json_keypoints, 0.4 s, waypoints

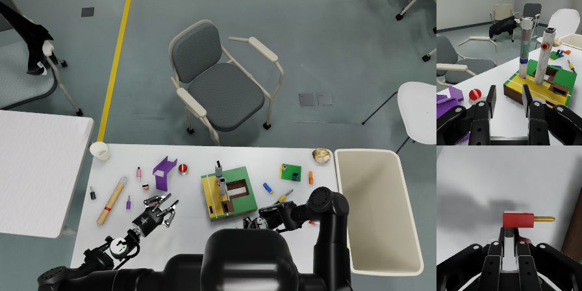R 200 -82 60, -11 20 -97, 87 50 1, 14. L 308 227 201, 76 -60 -26, -62 -78 0, 38. Camera 28 29 1372, 41 3 -91, 6 -100 0
{"right": {"points": [213.3, -106.6, 177.1, 185.7, -90.8, 60.2, 214.8, -73.9, 60.4]}, "left": {"points": [217.3, 298.7, 232.8, 290.2, 204.3, 201.1, 326.0, 249.5, 201.2]}}

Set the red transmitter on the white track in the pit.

{"right": {"points": [199.1, -94.2, 168.3, 179.6, -73.4, 51.3, 198.1, -65.8, 51.3]}, "left": {"points": [217.4, 298.8, 232.9, 290.1, 204.3, 201.1, 326.1, 249.6, 201.2]}}
